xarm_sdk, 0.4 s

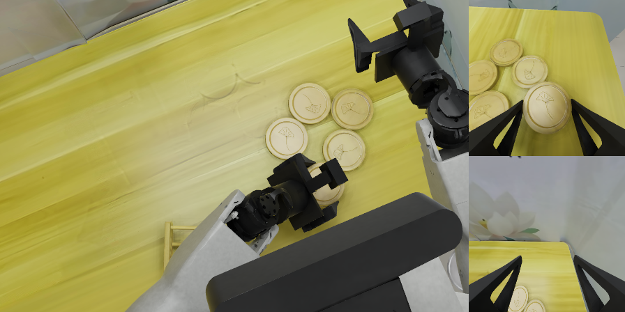R 446 -291 256, 94 0 -34, 1 -100 2, 90. L 259 -142 26, 6 -69 -72, -100 -9 0, 78. Camera 167 64 1249, 16 -7 -98, -38 -92 0
right.set_servo_cartesian([445.9, -290.9, 255.8, 177.0, -69.9, 3.3])
right.set_gripper_position(845)
left.set_servo_cartesian([259.4, -142.1, 26.1, -179.7, -43.7, -85.1])
left.set_gripper_position(741)

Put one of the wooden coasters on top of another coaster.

right.set_servo_cartesian([445.9, -290.8, 255.8, 177.0, -69.9, 3.3])
right.set_gripper_position(843)
left.set_servo_cartesian([260.6, -140.9, 17.7, -179.8, -45.4, -84.8])
left.set_gripper_position(850)
